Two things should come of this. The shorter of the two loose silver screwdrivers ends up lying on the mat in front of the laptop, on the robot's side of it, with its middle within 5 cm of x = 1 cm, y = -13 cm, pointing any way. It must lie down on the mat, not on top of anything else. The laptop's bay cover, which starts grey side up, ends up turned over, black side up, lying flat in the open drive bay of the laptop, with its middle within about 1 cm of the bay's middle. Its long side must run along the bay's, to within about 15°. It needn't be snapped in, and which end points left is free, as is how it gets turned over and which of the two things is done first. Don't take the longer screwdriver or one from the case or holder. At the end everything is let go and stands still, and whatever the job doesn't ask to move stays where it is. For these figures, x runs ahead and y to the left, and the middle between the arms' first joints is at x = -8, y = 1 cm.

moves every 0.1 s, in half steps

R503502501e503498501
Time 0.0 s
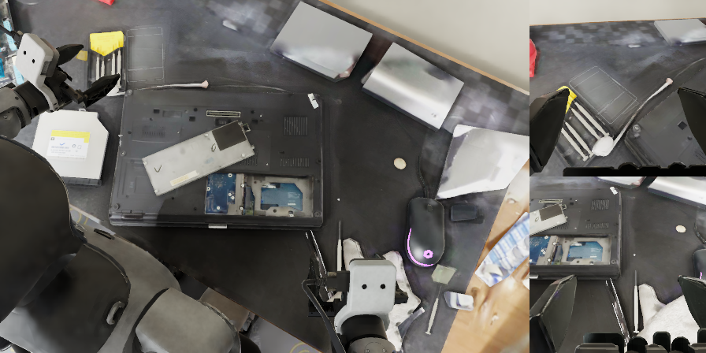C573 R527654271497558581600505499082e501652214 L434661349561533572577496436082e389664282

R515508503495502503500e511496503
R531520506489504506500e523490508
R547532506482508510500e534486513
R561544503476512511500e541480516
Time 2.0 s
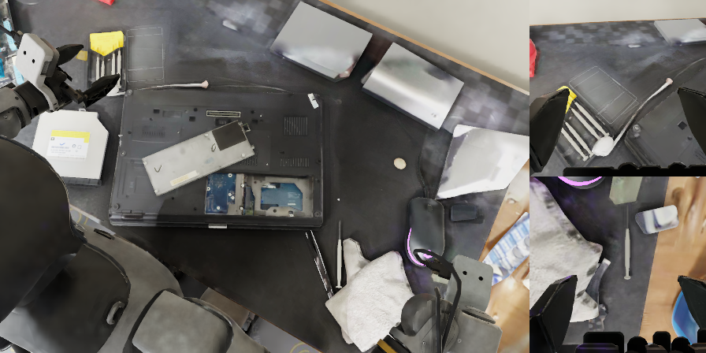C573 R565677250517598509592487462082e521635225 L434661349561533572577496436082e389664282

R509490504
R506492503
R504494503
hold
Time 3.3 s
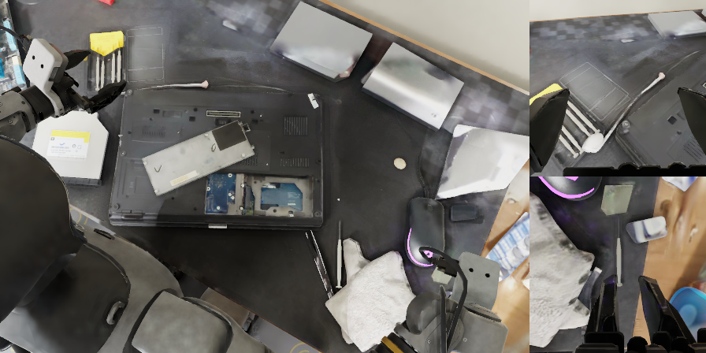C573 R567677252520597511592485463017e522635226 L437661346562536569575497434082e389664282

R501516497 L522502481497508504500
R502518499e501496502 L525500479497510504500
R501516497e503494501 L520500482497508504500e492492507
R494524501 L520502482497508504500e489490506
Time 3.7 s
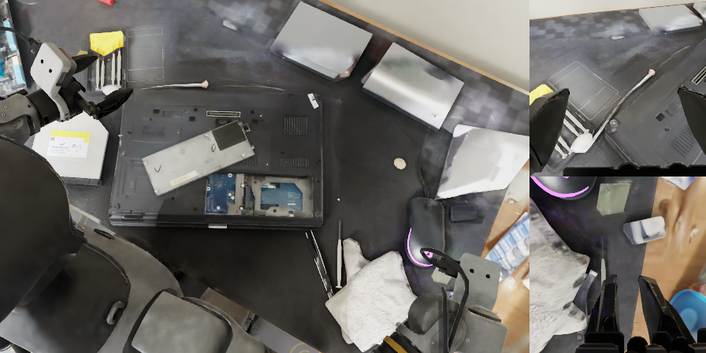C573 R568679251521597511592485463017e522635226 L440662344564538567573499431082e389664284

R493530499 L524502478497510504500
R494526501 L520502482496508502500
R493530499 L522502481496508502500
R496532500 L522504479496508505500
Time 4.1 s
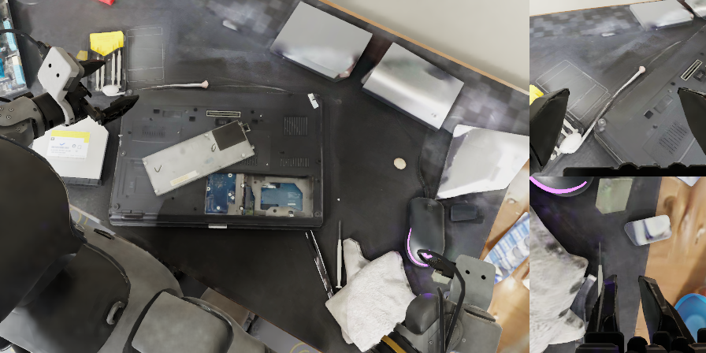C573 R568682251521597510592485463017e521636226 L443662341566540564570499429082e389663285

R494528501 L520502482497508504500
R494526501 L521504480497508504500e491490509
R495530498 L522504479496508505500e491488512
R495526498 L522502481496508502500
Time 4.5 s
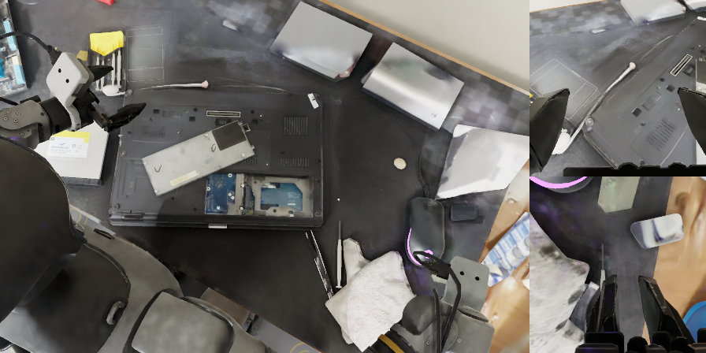C573 R568686251520597511592486463017e521639227 L446662338567543561567500426082e389662287

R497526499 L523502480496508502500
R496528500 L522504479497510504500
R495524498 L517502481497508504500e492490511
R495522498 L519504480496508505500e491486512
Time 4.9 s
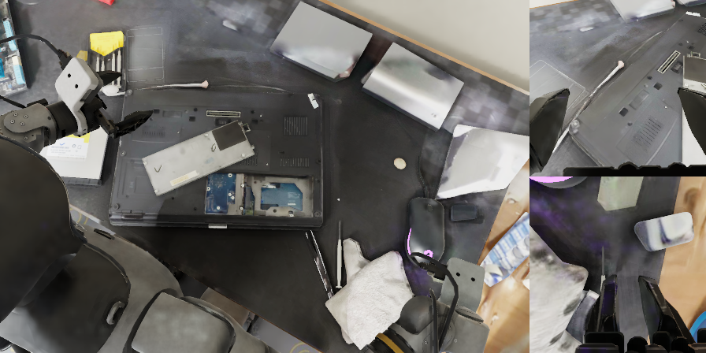C573 R568689251520597511592486463017e520640227 L449663336568545558564501423082e389661289

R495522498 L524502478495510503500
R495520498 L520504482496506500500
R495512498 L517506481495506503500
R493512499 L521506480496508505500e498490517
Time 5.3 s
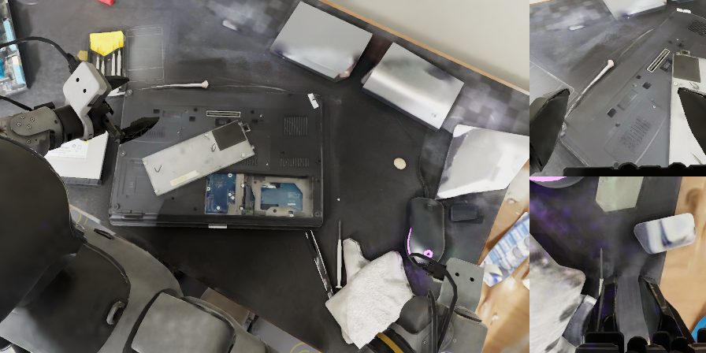C573 R569690252520597511592485463017e520641228 L452663333569547555562500422082e389661290

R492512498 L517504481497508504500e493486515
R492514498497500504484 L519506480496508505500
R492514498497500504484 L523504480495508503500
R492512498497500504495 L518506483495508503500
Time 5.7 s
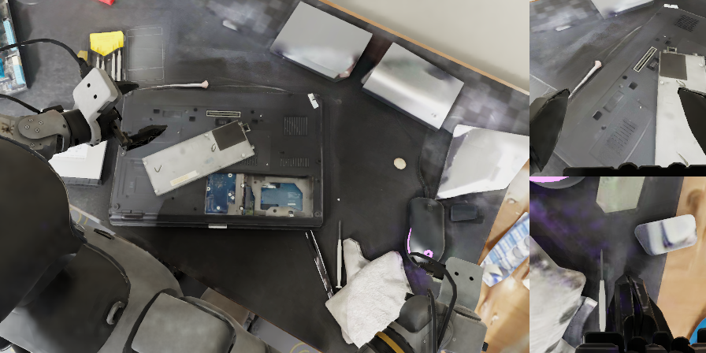C573 R569691252521597511592485463000e520641228 L456663330571549551558501418082e389659294

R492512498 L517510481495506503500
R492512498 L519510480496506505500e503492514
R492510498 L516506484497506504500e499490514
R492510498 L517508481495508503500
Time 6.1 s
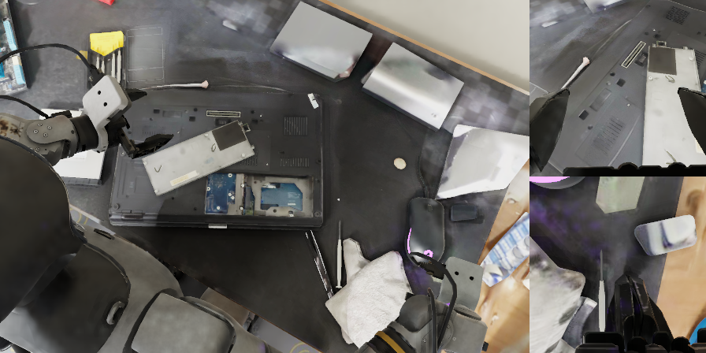C573 R569691252521597511592485463000e520641228 L458665327571552548555501417082e390658296

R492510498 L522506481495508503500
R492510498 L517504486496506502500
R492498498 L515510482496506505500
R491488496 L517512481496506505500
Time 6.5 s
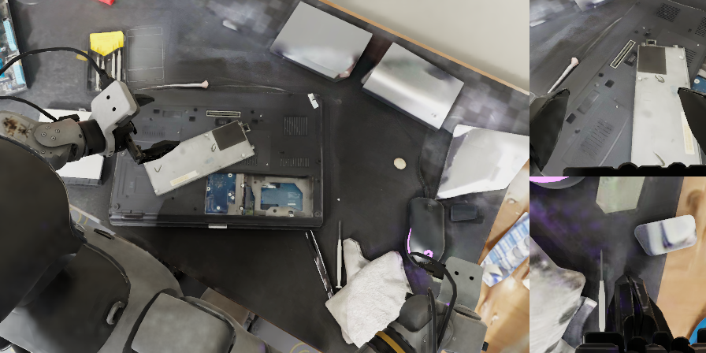C573 R568691251520597510592485463000e520641228 L461665325572554545552501415082e392658298

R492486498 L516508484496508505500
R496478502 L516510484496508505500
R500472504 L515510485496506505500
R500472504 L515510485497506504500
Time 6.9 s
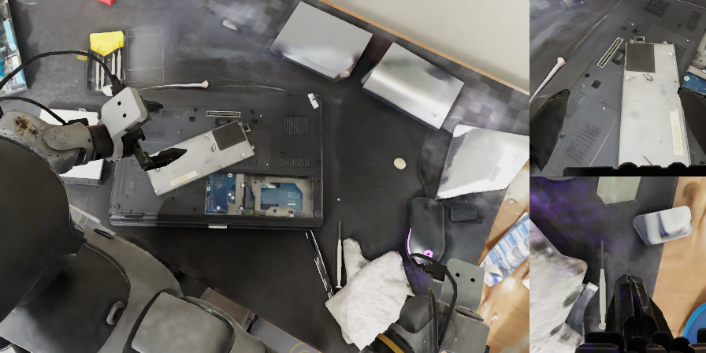C573 R568688250520598508592485463000e521639227 L464667322572556541549501413082e395659300

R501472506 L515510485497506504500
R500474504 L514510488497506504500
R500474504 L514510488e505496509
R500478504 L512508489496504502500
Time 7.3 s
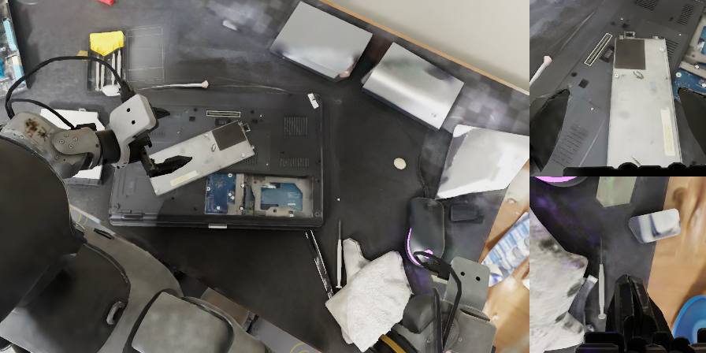C573 R568684251520598509592485463000e521637227 L466669320572558538546501411082e396659301

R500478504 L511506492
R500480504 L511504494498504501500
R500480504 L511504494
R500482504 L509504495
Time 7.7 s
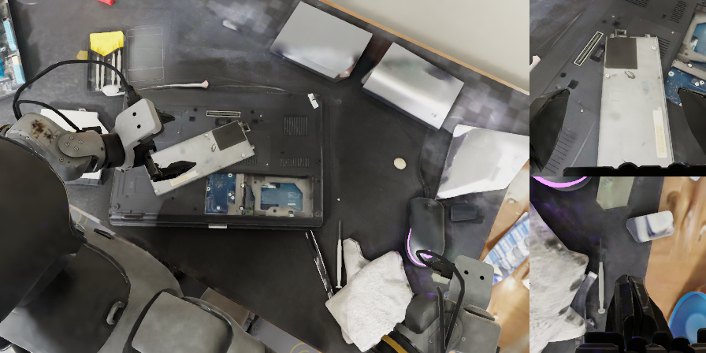C573 R568682251520598509592485463000e521636226 L468670318573559535544499410082e397659302

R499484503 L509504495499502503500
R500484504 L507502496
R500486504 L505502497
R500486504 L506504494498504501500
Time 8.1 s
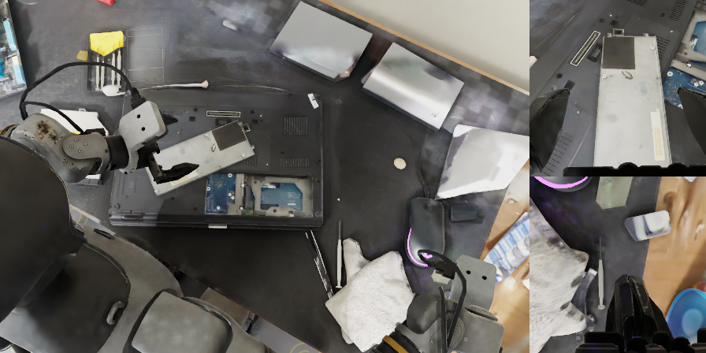C573 R568680251520598509592485463000e522635226 L469670317572560536544500410082e398659302

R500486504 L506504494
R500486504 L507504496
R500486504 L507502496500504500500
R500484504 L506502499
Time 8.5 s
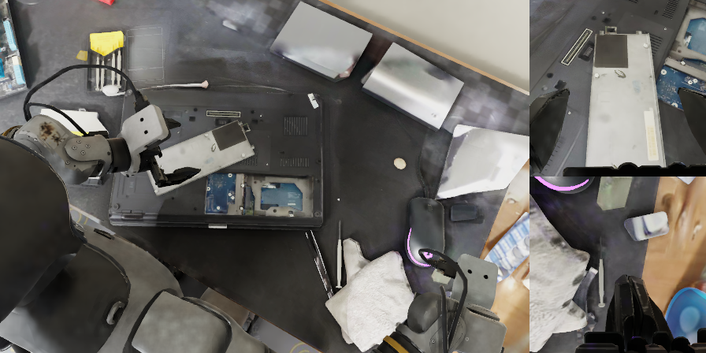C573 R568679251520598509592485463000e522634226 L470671316573560533542499409082e399660302

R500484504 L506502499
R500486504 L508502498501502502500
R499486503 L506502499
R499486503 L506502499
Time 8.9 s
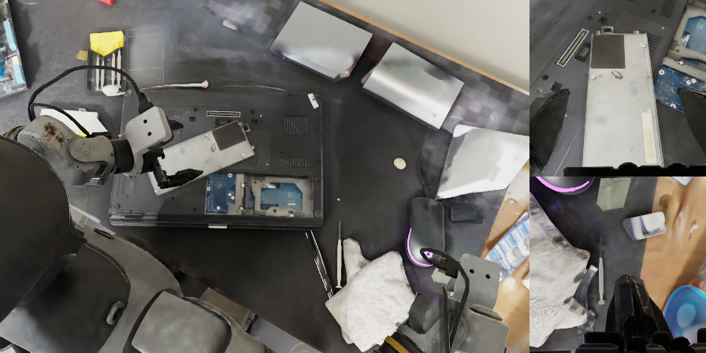C573 R568678251520598509592485463000e522633226 L471671315573561532541499409082e400660302

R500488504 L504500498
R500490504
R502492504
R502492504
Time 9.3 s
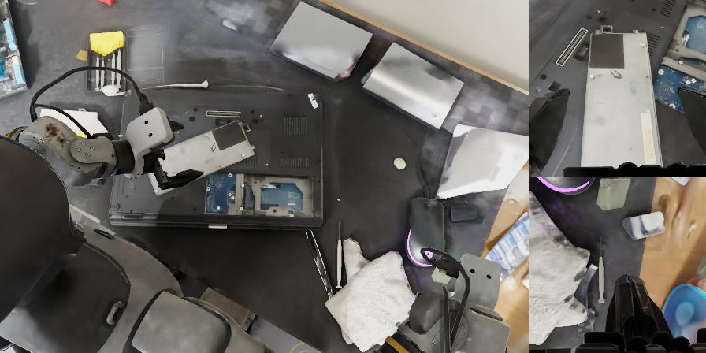C573 R568677251520598509592485463000e522633226 L471672315572561533542499409082e400660302

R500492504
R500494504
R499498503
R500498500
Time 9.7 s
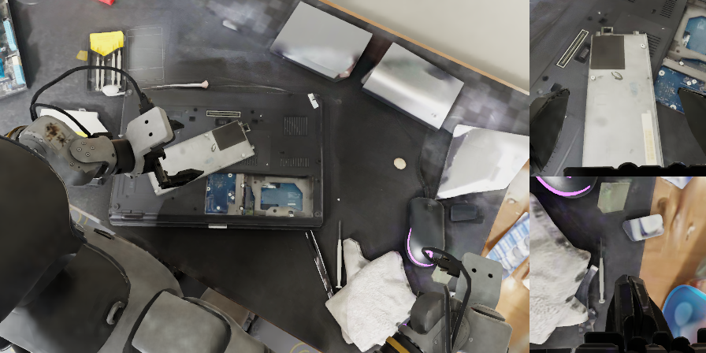C573 R568676251520598510592485463000e522633226 L471671315572561533542500409082e401660302

hold
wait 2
R492506493505506504514
R486510487508512507514
R486508492510510506510
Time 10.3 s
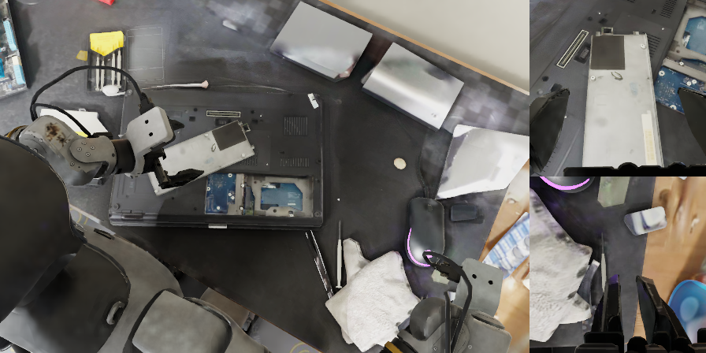C573 R567677249518598511591488459013e521633224 L471671315572561533542500409082e401660302

R485508493510510506500
R485508493510510506500
R484508491510510506500
R486508492510510506500
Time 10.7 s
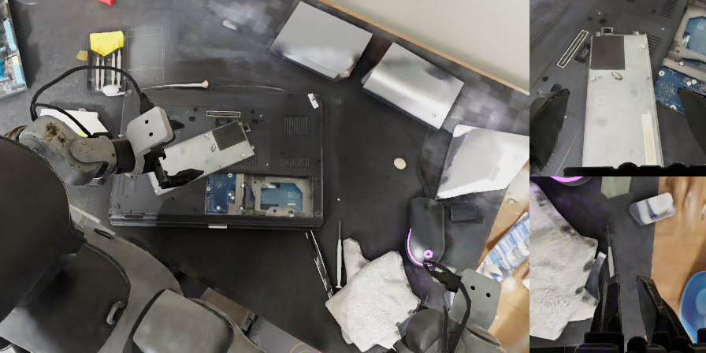C573 R564678248516598515588493453014e520635222 L471671315572561533542500409082e401660302

R486508492508510507500
R487508493507510505500
R487508493507508505500
R489508492506506503500
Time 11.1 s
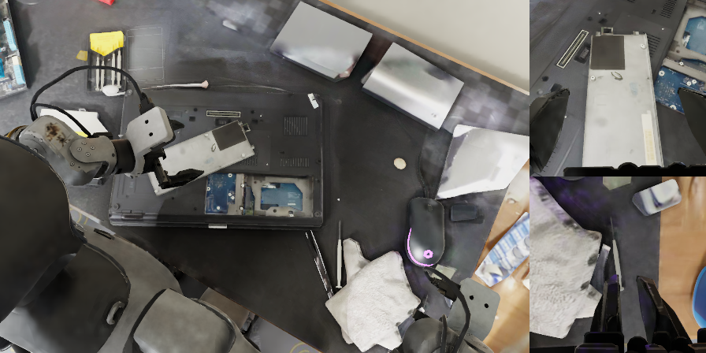C573 R562679246514597518586497448014e518636220 L471671315572561533542500409082e401660302

R492508493506506503500
R491508496505506504500
R491508496505506504500
R492510493504504503500
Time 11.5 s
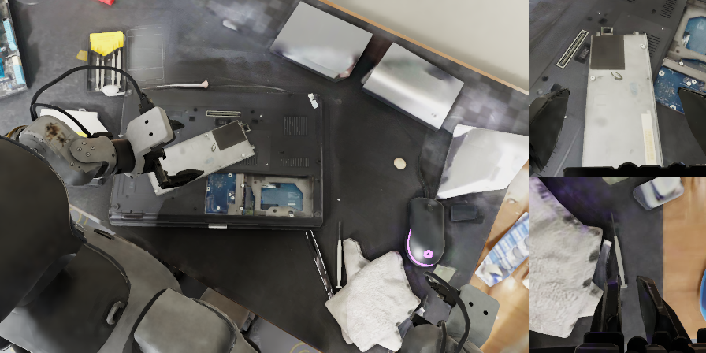C573 R561680245513597521584500446014e517637219 L471671315572561533541500409082e401660302

R492510493504504503500
R494506497e496496493
R495508498e497496495
R495510498
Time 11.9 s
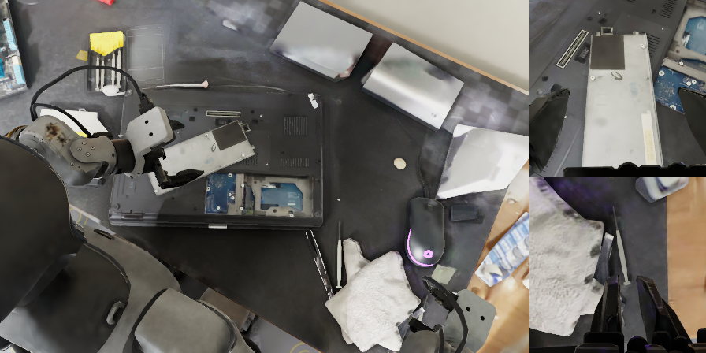C573 R560681244512597522583502444014e516637218 L471671315572561533541500409082e401660302

R497510499
R496512497
R496514497
R495514496
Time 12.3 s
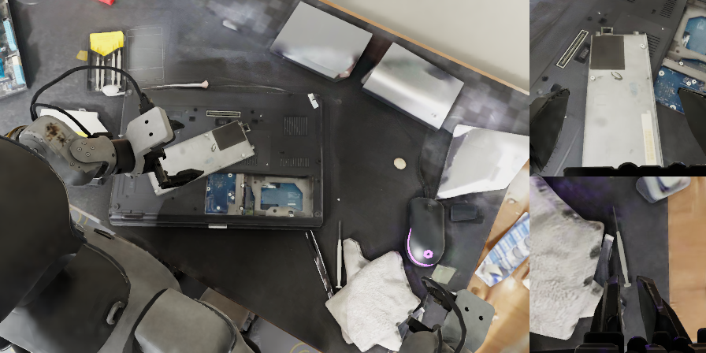C573 R560682245513597522583502445014e516638218 L471671315572561533541500409082e401660302

R494514497499502503500
R494514497
R495512498
R496510497
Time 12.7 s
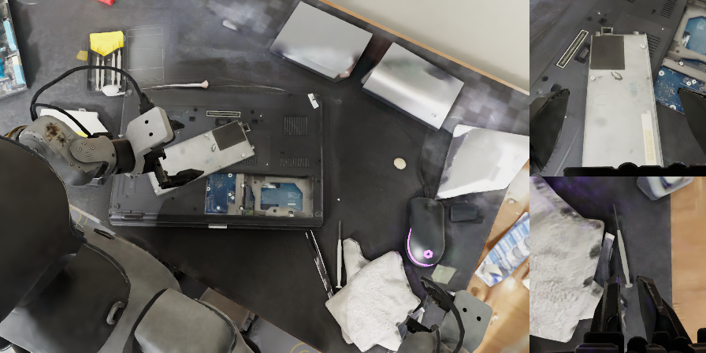C573 R560683244513597523583502444014e516638218 L471671315572561533541500409082e401660302

R496508497
R496508497
R496508497
R496508497
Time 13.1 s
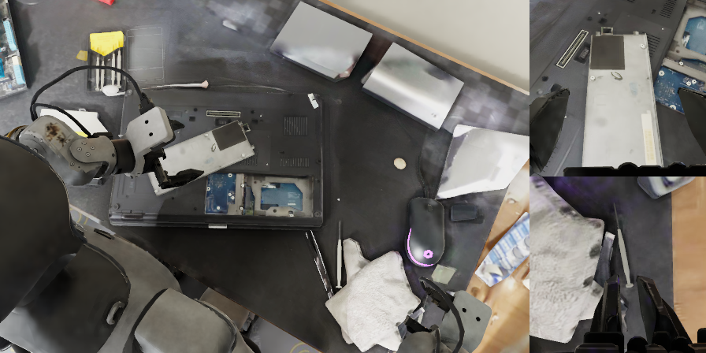C573 R560683244512597522583503444014e516639218 L471671315572561533541500409082e401660302

R497504499
hold
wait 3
R500512500
R500524500
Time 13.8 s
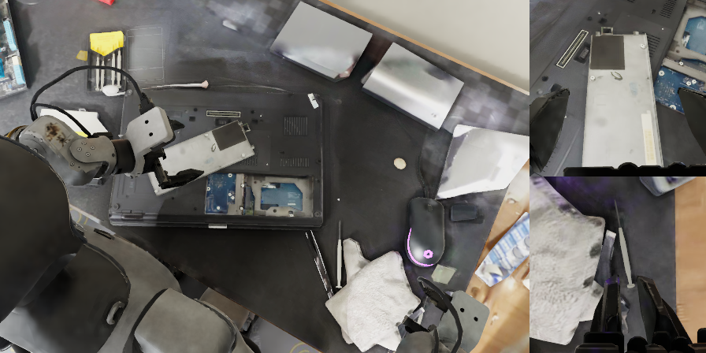C573 R559685244511597523583503444014e516639218 L471671315572561533541500409082e401660302

R502522499
R503522496
R504524495
R503528496
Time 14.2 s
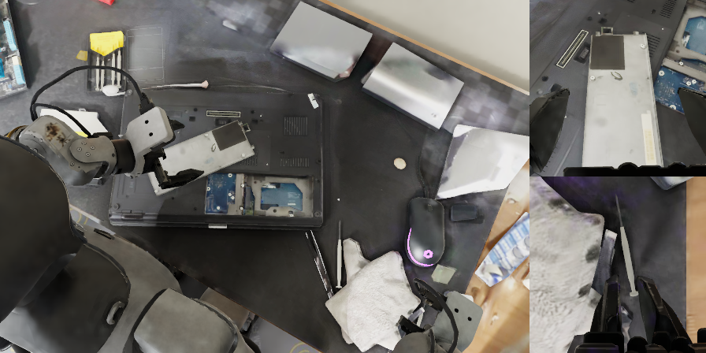C573 R559689245511597523583504444014e515642219 L471671315572561533541500409082e401660302

R505524497
R504514495
R502510495
R496510493498500501487
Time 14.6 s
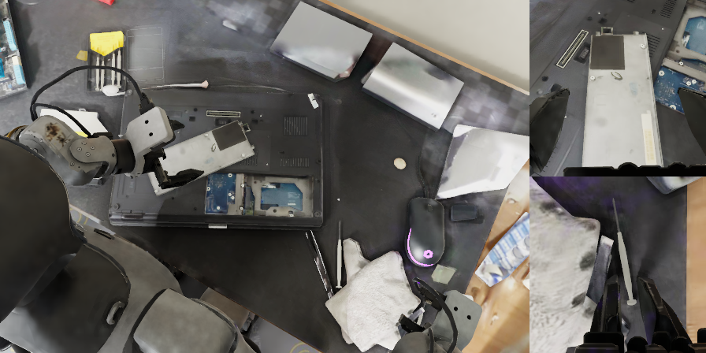C573 R561691245513596523583502444009e515643220 L471671315572561533541500409082e401660302

R496512493498500501487
R493510495
R491510496
R491510496
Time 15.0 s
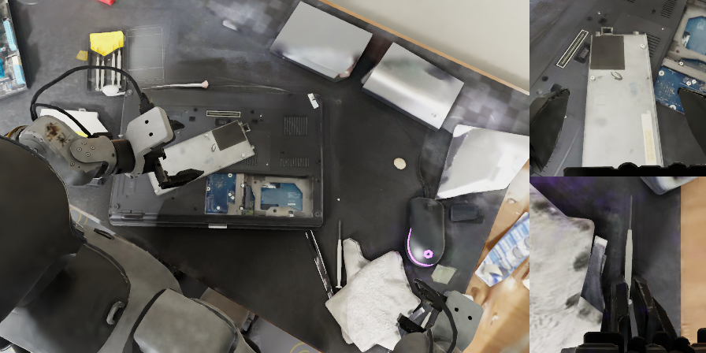C573 R561691245514596523583501445004e515642220 L471671315572561533541500409082e401660302

R491510496
R493498495
R493486495
R492484498
R500472500
R504466503
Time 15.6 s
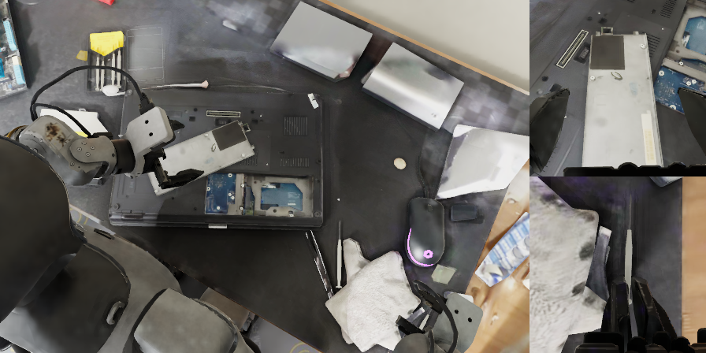C573 R560688244512597522583502444004e515641219 L471671315572561533541500409082e401660302

R503470501
R501470502
R501466502
R502470504
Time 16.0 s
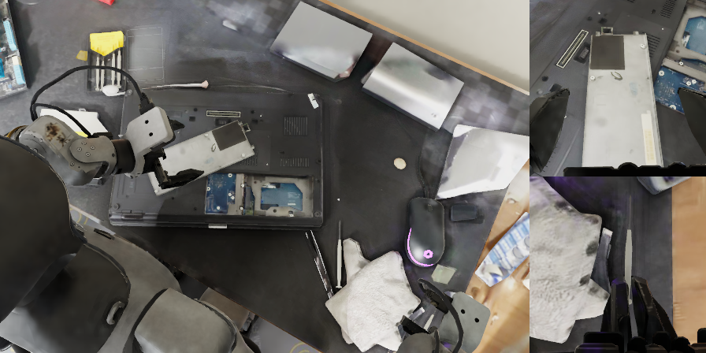C573 R560684244512597522583502444004e516638218 L471671315572561533541500409082e401660302

R500470504
R498468505
R497470504
R497470504
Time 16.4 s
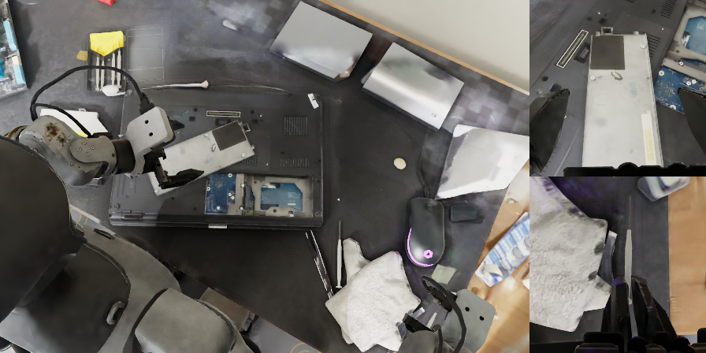C573 R559679244512597522583502444004e516636218 L471671315572561533541500409082e401660302

R497466506
R498470505
R500482504
R501490502
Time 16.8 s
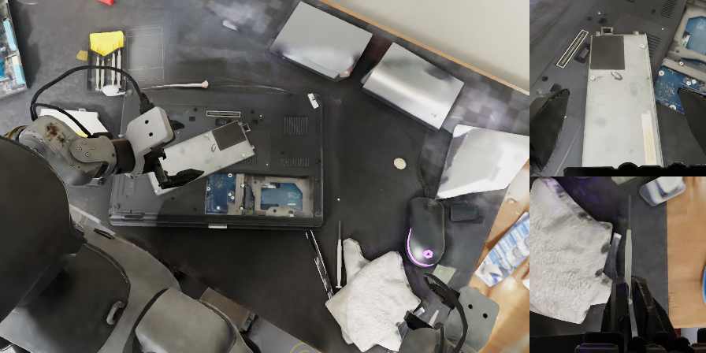C573 R559676245512597522583502444004e517634217 L471671315572561533541500409082e401660302

R502494499
R502494499
R503494501
R503494501
